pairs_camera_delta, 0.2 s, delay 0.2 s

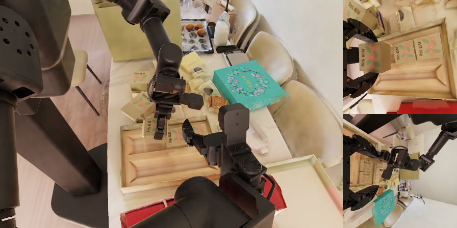R 89 16 593, -20 -45 87, 98 -18 13, 86. L -54 58 830, -19 63 75, 1 77 -64, 86. Camera 838, 0 -60 -80

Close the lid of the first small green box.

R: position x=+0 y=+0 z=+0 grip=-1 | L: position x=-8 y=+10 z=+16 rotation rx=+2.5 ry=-4.1 rz=-2.1 grip=-5
